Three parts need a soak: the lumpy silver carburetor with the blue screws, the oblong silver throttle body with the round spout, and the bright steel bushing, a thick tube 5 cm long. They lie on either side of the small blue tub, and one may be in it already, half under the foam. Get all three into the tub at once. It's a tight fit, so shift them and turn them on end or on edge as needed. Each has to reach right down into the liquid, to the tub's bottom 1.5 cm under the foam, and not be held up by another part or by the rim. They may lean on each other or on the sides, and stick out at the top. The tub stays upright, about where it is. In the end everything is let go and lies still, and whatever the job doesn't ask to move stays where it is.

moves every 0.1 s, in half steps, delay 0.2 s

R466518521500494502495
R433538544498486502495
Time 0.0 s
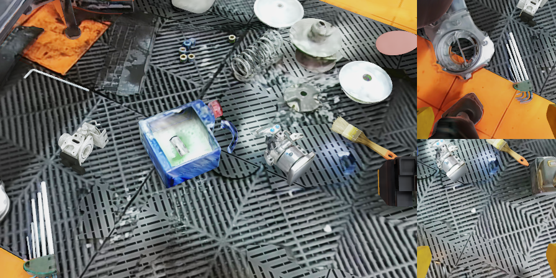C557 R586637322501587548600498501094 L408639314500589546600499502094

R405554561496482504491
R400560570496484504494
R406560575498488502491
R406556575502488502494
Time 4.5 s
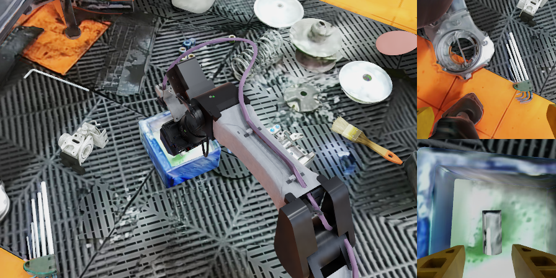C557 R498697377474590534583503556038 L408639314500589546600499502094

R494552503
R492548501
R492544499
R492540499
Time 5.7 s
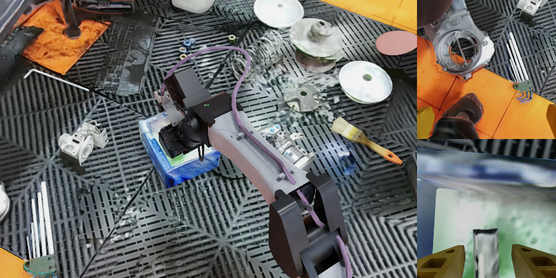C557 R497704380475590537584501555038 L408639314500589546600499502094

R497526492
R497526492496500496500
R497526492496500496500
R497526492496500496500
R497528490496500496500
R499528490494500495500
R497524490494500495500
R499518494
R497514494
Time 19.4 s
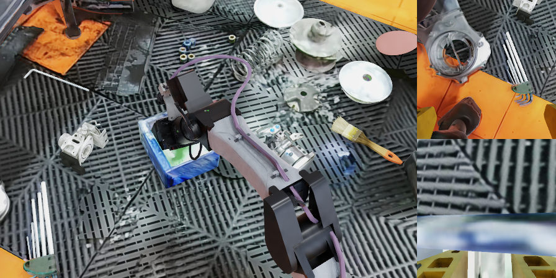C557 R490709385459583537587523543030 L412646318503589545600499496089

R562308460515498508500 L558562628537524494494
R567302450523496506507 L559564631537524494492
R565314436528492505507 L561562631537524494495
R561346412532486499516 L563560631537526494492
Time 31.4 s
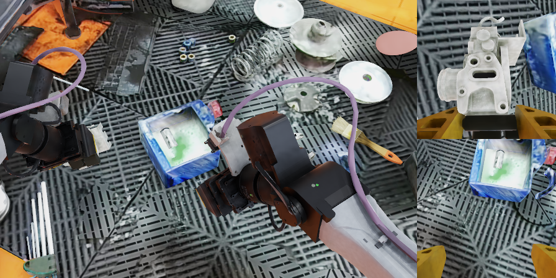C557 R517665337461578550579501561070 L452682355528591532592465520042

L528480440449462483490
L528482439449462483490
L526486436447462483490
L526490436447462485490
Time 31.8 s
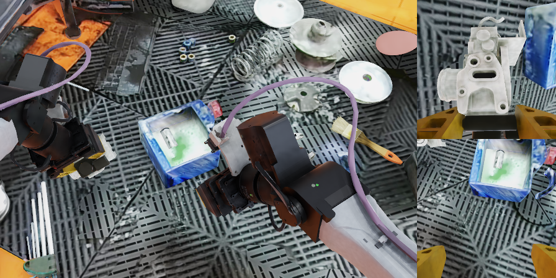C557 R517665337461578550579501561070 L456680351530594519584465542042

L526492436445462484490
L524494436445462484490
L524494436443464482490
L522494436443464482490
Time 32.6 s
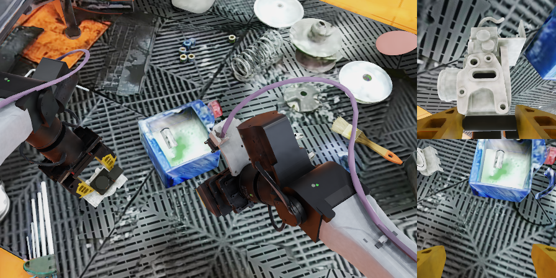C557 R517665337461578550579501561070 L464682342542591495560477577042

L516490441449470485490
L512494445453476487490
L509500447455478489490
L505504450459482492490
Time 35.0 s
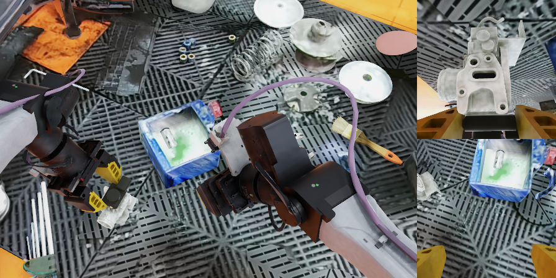C557 R517665337461578550579501561070 L468685336555581480540496592042

L496494480490498501490
L496492480490500501490
L498490482490500501490
L498490484492500501490
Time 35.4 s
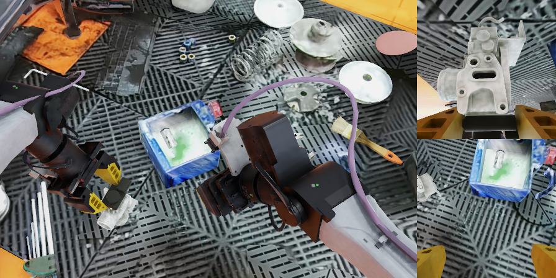C557 R517665337461578550579501561070 L468685335555581479540497592042

L498490484492500501490
L498490484492500501490
L498490484492500501490
L498490484492500501490
L497490486492500501490
L499492490
L500492496
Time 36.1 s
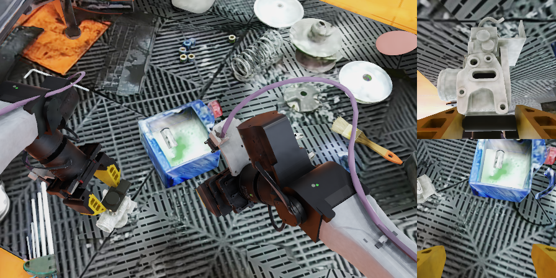C557 R517665337461578550579501561070 L468685334554581477540499592042

L500494500
L500494500
L500494500
L500496502
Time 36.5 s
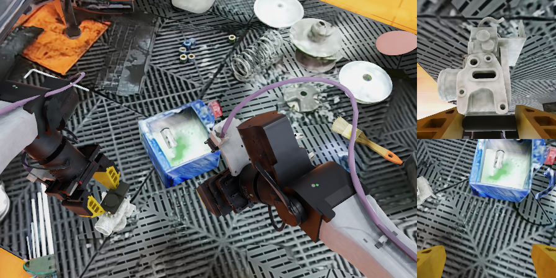C557 R517665337461578550579501561070 L468684333554580476540501592042

L500496502
L500496502
L500496500
L500496500
L500496502
L500496502
L500510502
L500524500
L500532500
L500538500
L500534502
L501532506
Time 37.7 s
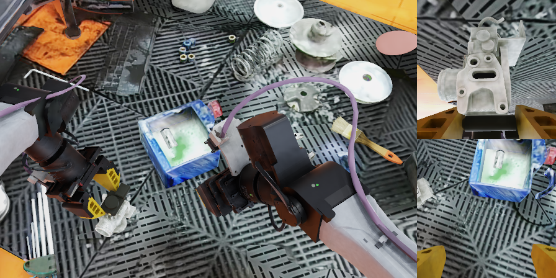C557 R517665337461578550579501561070 L468686333554580475540501592042

L502530504
L502532504
L500534502
L500534500
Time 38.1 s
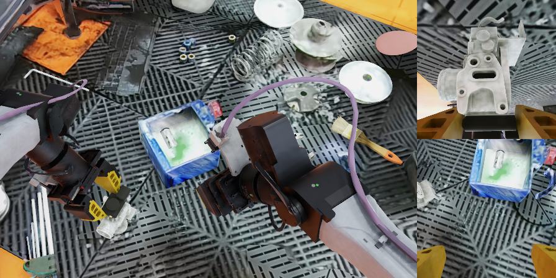C557 R517665337461578550579501561070 L468689333554580476540500592042

L500528500
L500522500
L500518502
L500516500
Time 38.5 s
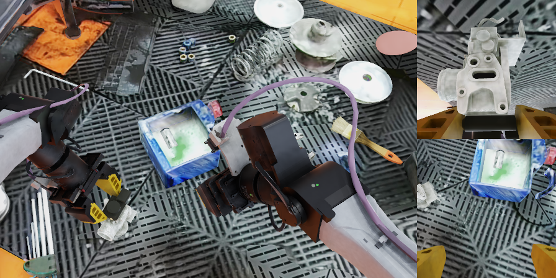C557 R517665337461578550579501561070 L468691333554580476540500592042

L500514500500500500522
L500512500500500500522
L498512500500500500520
L494516499
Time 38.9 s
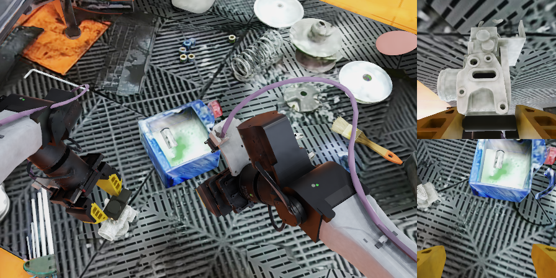C557 R517665337461578550579501561070 L468691333556580476539500592052

L492518499501500506500
L490518501501500508500
L488520501501500508500
L488518501501500508500
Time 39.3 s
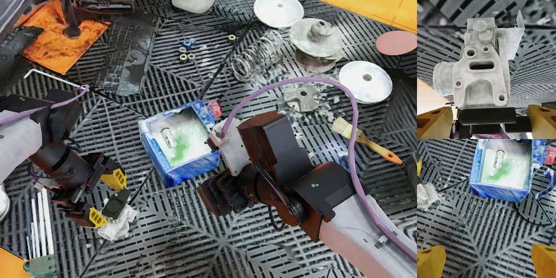C557 R517665337461578550579501561070 L469691333558578476539499592062

L490518501501500508500
L490518501501500508500
L488518501501500508500
L488518501501500508500
L488518501501502508500
L488518501501502508500
L488518501501502510500
L488518501501502510500
L488518501501502510500
L488518501501502510500
L488518501501502508500
L475492508507508513500
L463466512513512515500
L454442518519518516500
L442448516522524522500
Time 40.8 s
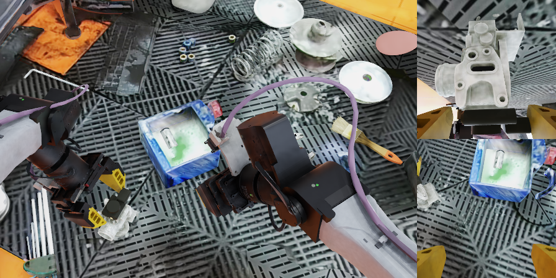C557 R517665337461578550579501561070 L468690334557579477540499592062

L433458507523530528500
L429472503525534535500
L425478505526534537500
R470504495500490500500 L431482507527532535500
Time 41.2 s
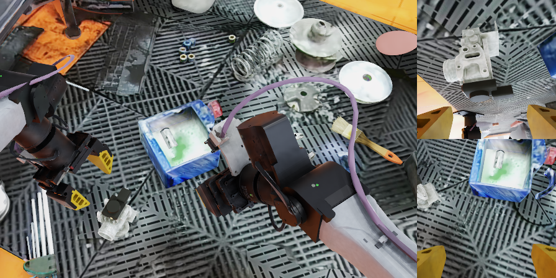C557 R517665337461578550579501561070 L462681338549586483548490587062

R440508492502480502500 L437480510527530533500
R415512489502472502500 L441476510527528531500
R434516497502478502500 L455474508524522522500
R432522499500476500500 L457470510524520522500
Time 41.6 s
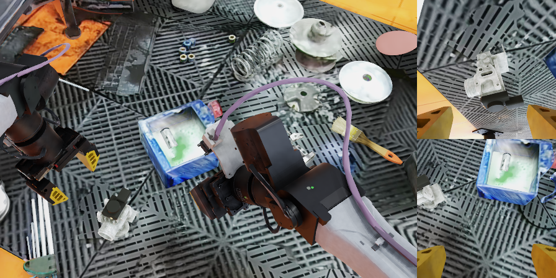C557 R513664336458577549576500565070 L454680340535593486561489579062

R426520497500474502500 L456466514526520523500
R408520495502470502500 L452466515530522525500
R426520495500474502500 L460470514526518521500
R428522493500474502500 L460470516526518521500
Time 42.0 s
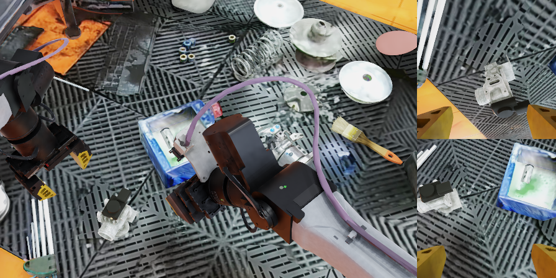C557 R502665335452576545568500573070 L449678340526596490568489572062

R424520494500474502500 L460474520528520523500
R408520493502468504500 L457478524530522525500
R426522493500474502500 L464480520526518521500
R429524491500474502500 L464480520526518521506
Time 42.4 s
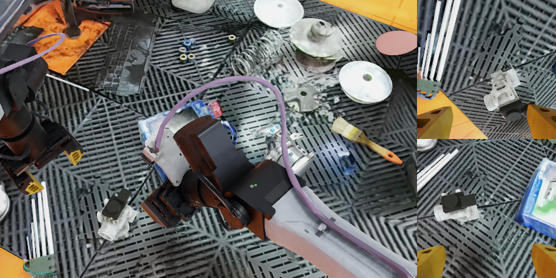C557 R491667334446575539559500581070 L445675342519598497575488565062

R424524492500472502500 L461480524528520523506
R412524491500470504500 L461480526530520525500
R429526489498474502500 L465480525526516523500
R459526492498482500500 L461476530532520525500
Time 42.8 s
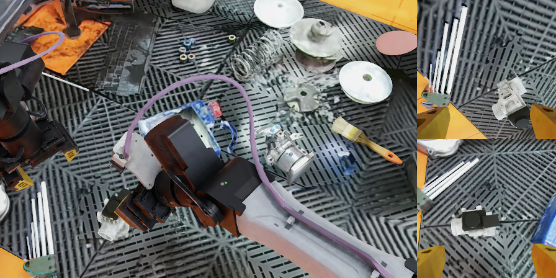C557 R479668333441573533548499588070 L442674343512599503581488558067

R482520496498488500500 L454474534537526530500
R492518501498492500500 L450472535539530532506
R492518501496494500500 L450466539541528532506
R494518501 L456466542539524530500
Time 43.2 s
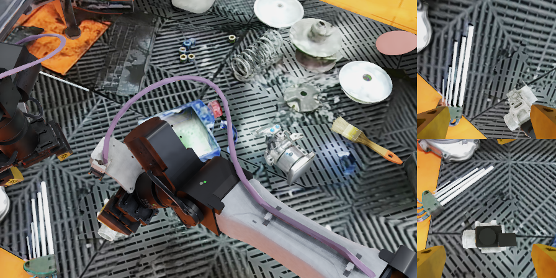C557 R473669331437573529541499591070 L438674344504599511587491549069

R494518503 L464474535530516523500
R494520501 L471476533526514521500
R494520503 L471476531526514521500
R496520502 L469476529526514521500
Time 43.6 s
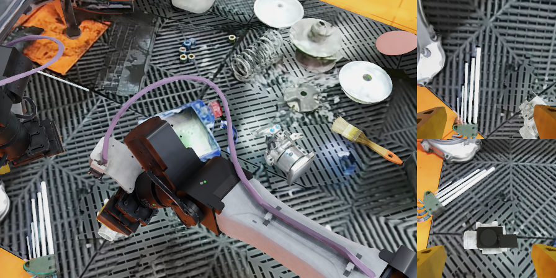C557 R473668331437572528541500591070 L434672347497597522592494538073

R496520502 L467470529528514521500
R496522502 L467466531530512519500
R496522502 L473470527526510517500
R496522502 L480472524521506514500
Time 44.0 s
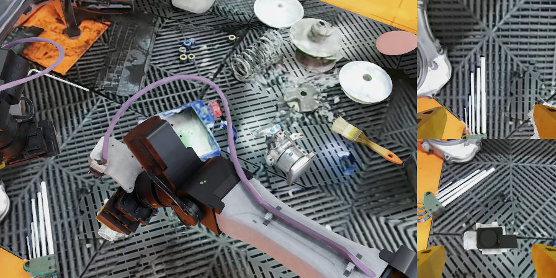C557 R473668331437572529541500591070 L431672348494596528595497531073

R496522502 L486476523517502512500
R496522502 L486478521515502510500
R496520504 L486478519515500510500
R498514504 L488478519515500508500
